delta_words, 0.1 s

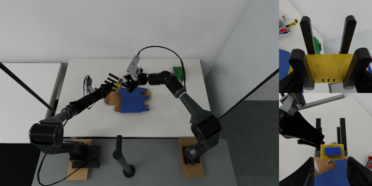R -69 736 472, -73 61 29, 38 1 92, 44. L -161 815 480, 75 17 65, 31 -94 -12, 68. Camera 1014, 0 88 48, 100 0 0

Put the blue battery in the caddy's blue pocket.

R left 4 down 3 away 2 tipaway 0 open 1 L right 0 tipaway 0 close 27
